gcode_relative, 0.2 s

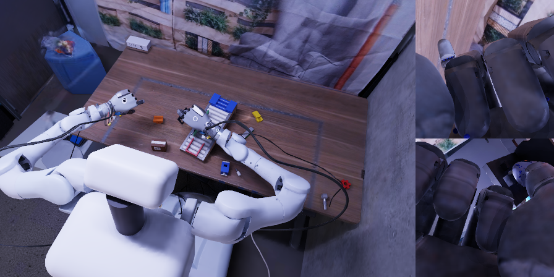R 499 120 186, 60 58 -56, -14 -61 -78, 0, tips -42 -160 232, -41 -165 232, -19 -135 143, 4 -133 146, 21 -137 140. L 498 371 138, 64 28 -72, 74 -48 47, 50, tips -86 136 217, -86 199 218, -35 142 113, -14 142 110, 7 145 107. Camera -170 -242 1221, 48 18 -86, 34 -94 0

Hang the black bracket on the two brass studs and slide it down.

T1 G91 G1 X7.4 Y-7.1 Z-4.5 A0.0 B0.0 C0.0 S0.0
T2 G91 G1 X0.0 Y0.0 Z0.0 A0.0 B0.0 C0.0 S49.6
